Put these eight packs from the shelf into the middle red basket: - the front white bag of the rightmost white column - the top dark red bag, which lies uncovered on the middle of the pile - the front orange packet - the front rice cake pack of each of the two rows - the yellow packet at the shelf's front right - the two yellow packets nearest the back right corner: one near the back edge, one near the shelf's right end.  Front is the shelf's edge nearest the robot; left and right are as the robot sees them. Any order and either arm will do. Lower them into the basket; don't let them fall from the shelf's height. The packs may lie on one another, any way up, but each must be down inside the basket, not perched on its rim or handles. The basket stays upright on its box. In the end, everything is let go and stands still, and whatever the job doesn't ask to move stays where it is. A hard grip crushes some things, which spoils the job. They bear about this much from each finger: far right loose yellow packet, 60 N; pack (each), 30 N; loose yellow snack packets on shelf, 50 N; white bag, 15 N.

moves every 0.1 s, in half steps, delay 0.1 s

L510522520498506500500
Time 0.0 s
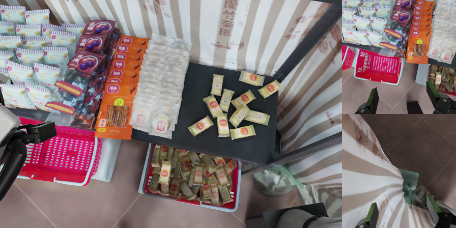C571 R641628325492589545598499519087e614572180 L427627291492589545599501514088e466581148

L522542541496514499500
L539572571494522499500
L542584586494526499500
L545592591494526499500
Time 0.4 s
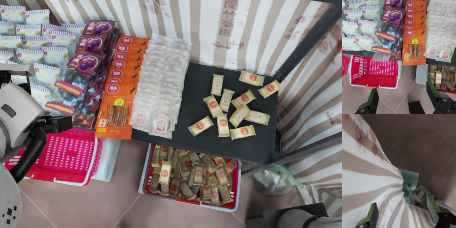C571 R641628325492589545598499519087e614572180 L434641303499591542600502499088e459571160

L545588591494526499500
L553582588496526499500
L558580587496524499500
L572578580498520498500
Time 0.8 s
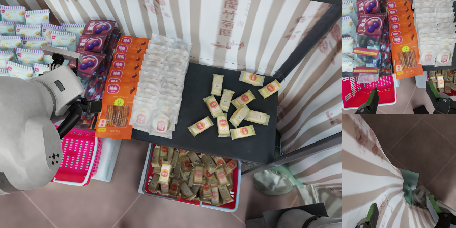C571 R641628325492589545598499519087e614572180 L445660321506592538598501480088e451558187

L580572578498518498500
L594562568501514496500
L599556563503510495500
L612546553507506495500
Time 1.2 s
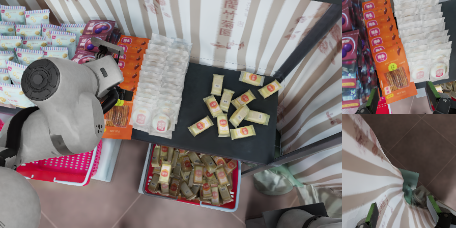C571 R641628325492589545598499519087e614572180 L464674335513592537595499470088e452555212

L615540546507502495500
L623530537507496493500
L626524534509494494500
L627522528511492494500
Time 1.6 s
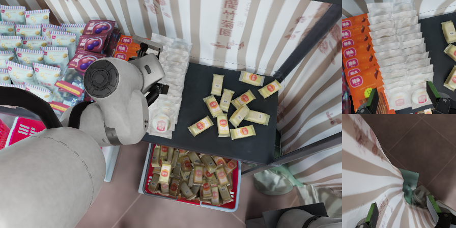C571 R641628325492589545598499519087e614572180 L491680343516589542596497471088e461557228

L627522528509492494500
L625522529509492496500
L626520532511492496500
L631520531511492494500
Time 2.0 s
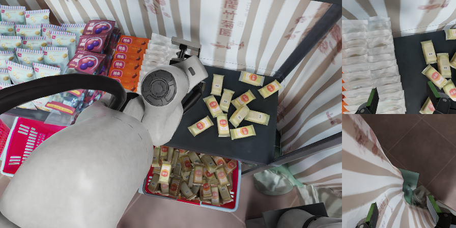C571 R641628325492589545598499519087e614572180 L518684348517585550597494476088e474563236

L631522529511492494500
L620524533509492496500
L622524531511494496500
L622538533509496496500
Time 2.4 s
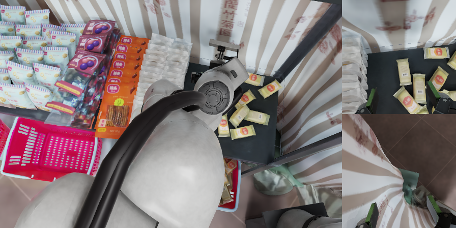C571 R641628325492589545598499519087e614572180 L546689353519580556598492480088e495574239

L617548536509496496500
L611560537507498497500
L609564534505500497500
L582558527502502498500
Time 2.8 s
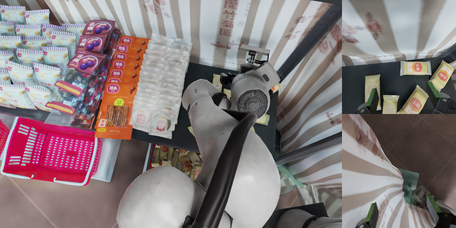C571 R641628325492589545598499519087e614572180 L570702359520577561598490480088e511590242

L560544525
L526520513
L509504504
hold
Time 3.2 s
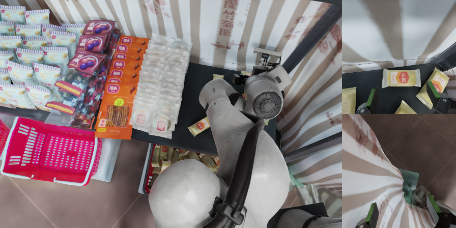C571 R641628325492589545598499519087e614572180 L578707363521577561597490479088e517600245

hold
hold
hold
L506520511499498504500
L513538525496494507500
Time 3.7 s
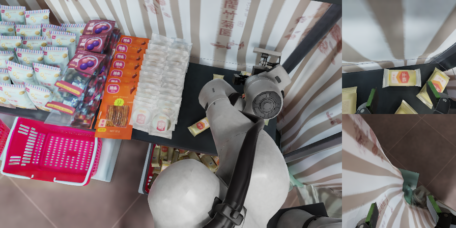C571 R641628325492589545598499519087e614572180 L577708363520577560598491480088e517602245

L518548532496492507500
L517544528499496506500
L508538522
L504538519
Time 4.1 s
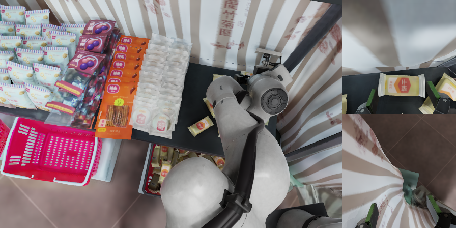C571 R641628325492589545598499519087e614572180 L580718368514579560598495483088e520610247

L506522509
L505506503
L502496500500498500460
L500500500500498500460
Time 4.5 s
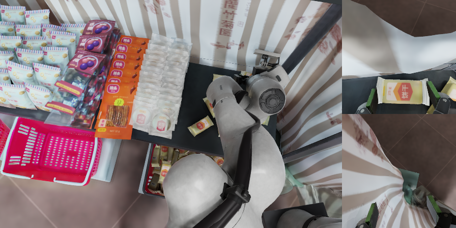C571 R641628325492589545598499519087e614572180 L580721369514579560598495483086e521614249

L500500500500500500460
L500500502500500500460
L500500502500500500460
L500500500500500500460
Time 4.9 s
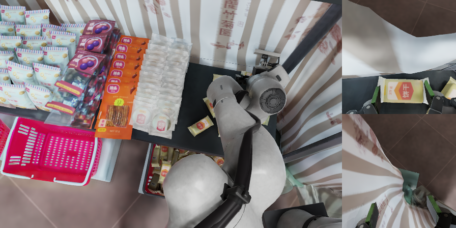C571 R641628325492589545598499519087e614572180 L580721369514579560599495484076e520613248

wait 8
L492474490
L482446480500502502490
L446426463498516508490
L419426455496530511490
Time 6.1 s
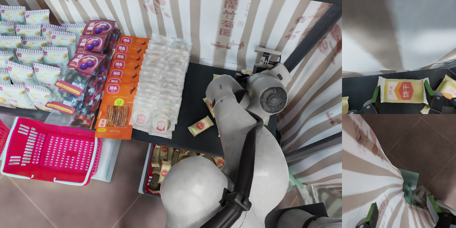C571 R641628325492589545598499519087e614572180 L577711366515579559598498478076e515603247

L395436452495538513490
L391438455495544515490
L394442450495546515490
L394440448495546515490
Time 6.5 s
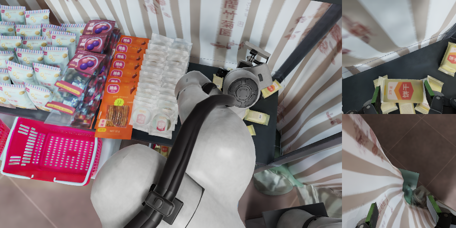C571 R641628325492589545598499519087e614572180 L555698357522583551586508449076e496581248

L390450449495540513490
L438474465494522507490
L449482469495520505490
L471490474497518505490
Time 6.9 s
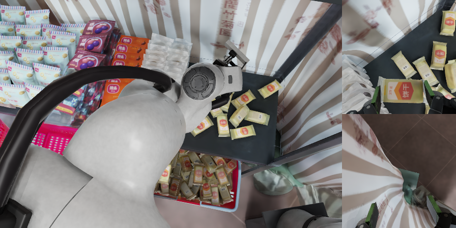C571 R641628325492589545598499519087e614572180 L539691349526586543572512432076e473568247

L435480470497516504490
L443486470499516504490
L446490466498516502490
L447488471498516502490
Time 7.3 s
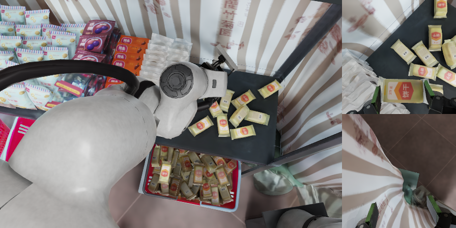C571 R641628325492589545598499519087e614572180 L526688345529587539564513424076e462564245

L440490465498514502490
L442494466498512502490
L444500464498512502490
L443496468498512500490
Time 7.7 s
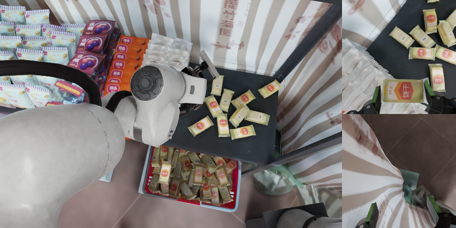C571 R641628325492589545598499519087e614572180 L514687339531588535556512418076e451561240

L436498464498512500490
L444498464498512500490
L431502459498514500490
L446498466498512500490
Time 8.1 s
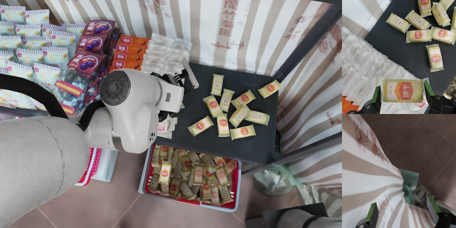C571 R641628325492589545598499519087e614572180 L501686332534589531549512414076e440560233

L423500458498514500490
L403500444496520501490
L377500434496522499490
L380496437496524497490
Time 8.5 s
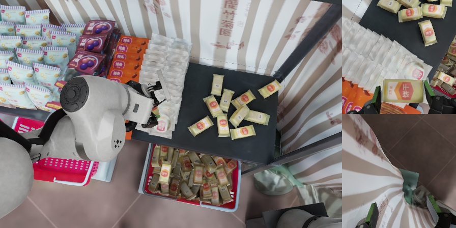C571 R641628325492589545598499519087e614572180 L480686322538589525538510408076e424562220

L390500437496522499490
L388502438496522501490
L386500438496522501490
L384500436494522501490
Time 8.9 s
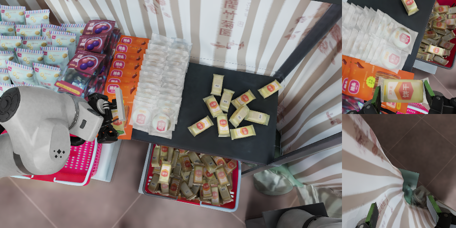C571 R641628325492589545598499519087e614572180 L455686310542589517523508403076e408569200

L386502438496522501490e468542418
L388504440496522499490e474540429
L387518444496522497490
L384532446494522499490
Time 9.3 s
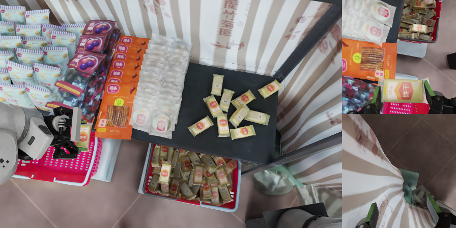C571 R641628325492589545598499519087e614572180 L430687297544589508508506400076e402577187

L398560459495520497490
L409578467497520495490
L430606482497516493490
L446616493497512493490
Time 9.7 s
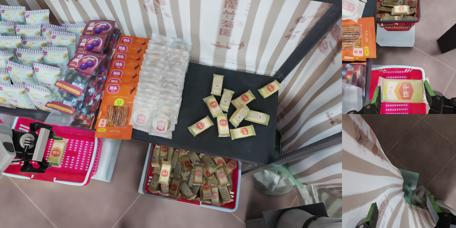C571 R641628325492589545598499519087e614572180 L410703290548588500495503400076e394584189

L468628508498510491490
L477632514498506491490
L480632516500506492490
L481630514500506492490
